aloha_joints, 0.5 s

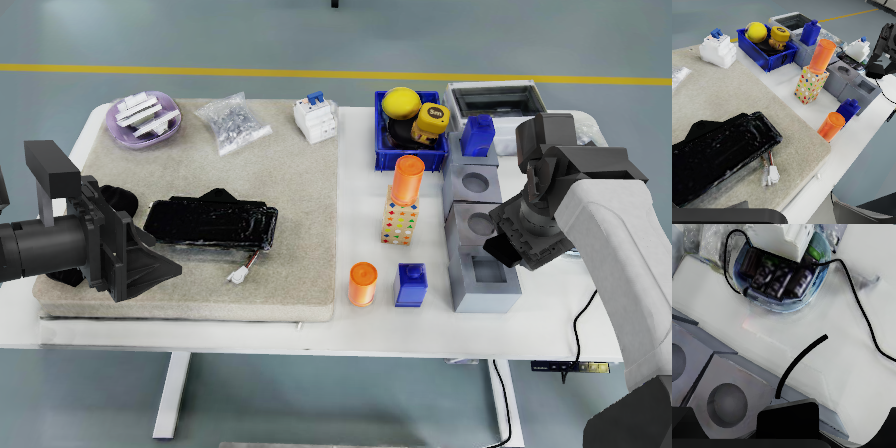R joints 2 115 109 -64 21 60, 445 -261 125, 33 -34 -88, -86 -49 -13, 49. L joints 18 87 83 -53 55 36, 350 234 218, 56 -68 -48, -66 -71 24, 74. Camera 89 -2 687, 57 2 -82, 5 -100 0
[0.321, 1.510, 1.444, -0.927, 0.968, 0.620, 1.00, 0.028, 2.004, 1.904, -1.123, 0.358, 1.053, 0.67]

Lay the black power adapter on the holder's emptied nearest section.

[0.321, 1.510, 1.444, -0.927, 0.968, 0.620, 1.00, 0.080, 1.945, 1.764, -1.020, 0.394, 1.075, 0.09]
